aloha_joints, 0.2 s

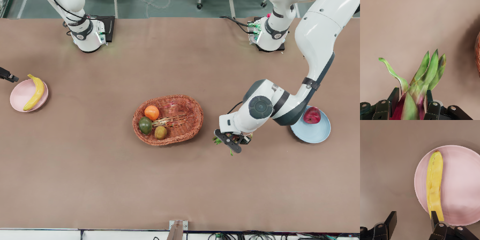R joints -36 8 -17 -130 29 109 -54, 333 -792 153, 9 56 -82, -25 -79 -57, 54. L joints 3 36 -34 -96 21 127 4, 603 237 123, -4 -4 -100, -65 -76 5, 41. Camera 868 28 1050, -34 -2 -94, -1 100 -2
[0.052, 0.636, -0.596, -1.684, 0.364, 2.210, 0.076, 0.48, -0.636, 0.143, -0.295, -2.272, 0.511, 1.910, -0.936, 0.63]

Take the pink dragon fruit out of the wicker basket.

[0.048, 0.648, -0.596, -1.670, 0.364, 2.204, 0.077, 0.02, -0.636, 0.143, -0.295, -2.272, 0.511, 1.910, -0.936, 0.63]
